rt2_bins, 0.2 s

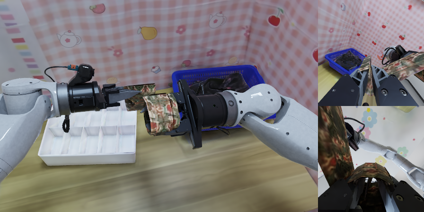R 385 -16 406, 0 99 17, -94 6 -34, 26. L 520 -13 332, 0 -99 -16, -87 -8 49, 4. Camera 96 47 800, 61 -17 -78, -27 -96 0

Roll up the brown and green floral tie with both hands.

0 128 128 127 128 128 128 168 121 130 109 127 128 127 255
